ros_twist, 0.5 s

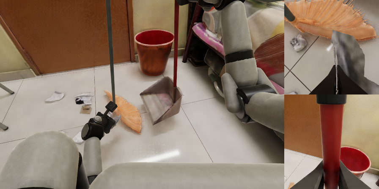R 727 -64 679, 86 49 -14, 50 -86 7, 18. L 474 225 145, 52 -30 -80, -57 -82 -6, 2. Base. Camera 64 56 798, 69 1 -73, 1 -100 0

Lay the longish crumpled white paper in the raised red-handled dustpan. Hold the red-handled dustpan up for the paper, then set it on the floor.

right_twist: {linear: {x: -0.034, y: -0.016, z: 0.043}, angular: {x: 0.01, y: 0.02, z: 0.14}}
right_gripper: {position: 0.000}
left_twist: {linear: {x: 0.036, y: -0.110, z: 0.054}, angular: {x: -0.03, y: 0.04, z: -0.05}}
left_gripper: {position: 0.000}
cmd_vel: {linear: {x: 0.000, y: 0.000}, angular: {z: 0.002}}
